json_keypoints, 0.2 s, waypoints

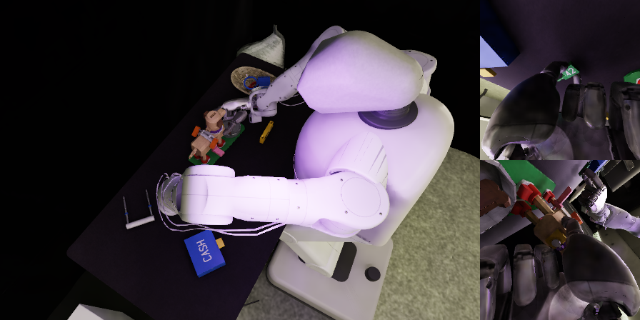R 508 -23 90, 8 86 -50, -100 8 -1, 55, tips -54 -63 202, -53 -132 202, -25 -77 96, -5 -81 91, 14 -87 80. L 390 233 31, 5 0 -100, 11 -99 0, 23, tips -41 80 195, -42 113 195, -22 72 103, -2 75 100, 16 82 87. Camera 62 534 1045, 27 -43 -86, -85 -53 0
{"right": {"points": [499.1, -126.2, 150.2, 545.6, -25.8, 90.7, 470.8, -19.7, 89.7], "thumb": [-54.5, -62.5, 201.7], "index": [-53.3, -131.9, 202.1], "middle": [-25.5, -76.6, 96.1], "ring": [-5.2, -81.3, 91.4], "little": [14.0, -86.7, 80.5]}, "left": {"points": [384.6, 232.3, 150.9, 392.7, 211.4, 31.0, 388.2, 254.2, 31.0], "thumb": [-41.3, 80.2, 194.8], "index": [-41.5, 112.7, 195.4], "middle": [-21.9, 71.8, 103.0], "ring": [-2.0, 75.1, 100.0], "little": [16.0, 82.4, 87.5]}}

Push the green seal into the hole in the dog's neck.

{"right": {"points": [498.5, -125.8, 150.8, 537.1, -24.9, 90.6, 477.9, -20.3, 89.6], "thumb": [-54.8, -61.6, 201.8], "index": [-53.0, -131.1, 202.1], "middle": [-25.6, -76.7, 96.0], "ring": [-5.2, -81.2, 91.5]}, "left": {"points": [391.0, 226.1, 175.3, 398.8, 212.0, 55.5, 395.3, 240.7, 55.4], "thumb": [-41.4, 80.0, 194.9], "index": [-41.5, 112.6, 195.3]}}
